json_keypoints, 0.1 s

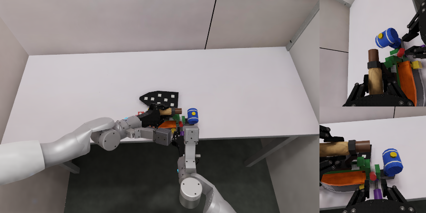R 455 -86 94, 92 0 -39, 0 -100 0, 23. L 510 -21 142, 55 -70 -46, -65 0 -76, 25. Camera 147 -7 867, 47 1 -88, 0 -100 -1
{"right": {"points": [344.7, -86.1, 140.6, 455.3, -64.5, 94.1, 455.3, -107.5, 93.9]}, "left": {"points": [444.9, 63.3, 197.4, 495.6, -20.7, 124.6, 525.1, -20.5, 159.0]}}

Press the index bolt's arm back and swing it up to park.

{"right": {"points": [343.4, -83.7, 140.6, 453.5, -61.4, 93.7, 454.0, -103.1, 93.4]}, "left": {"points": [444.9, 63.4, 197.6, 503.9, -20.5, 134.4, 516.9, -20.4, 149.6]}}
